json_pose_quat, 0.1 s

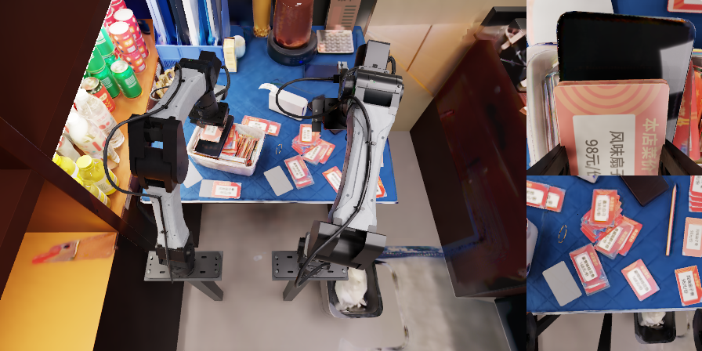R 268 -221 298, 45 0 -89, -2 -100 -1, 98. L 395 107 116, 11 -2 -99, -20 -98 -1, 55. Camera -174 -39 869, 47 -1 -88, 0 -100 1
{"right": {"position": [0.268, -0.221, 0.298], "rotation": [0.002, -0.973, 0.008, -0.231], "gripper": 0.098}, "left": {"position": [0.395, 0.107, 0.116], "rotation": [0.003, 0.993, -0.100, 0.058], "gripper": 0.055}}

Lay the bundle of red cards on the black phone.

{"left": {"position": [0.402, 0.099, 0.104], "rotation": [0.008, 0.989, -0.125, 0.077], "gripper": 0.020}}
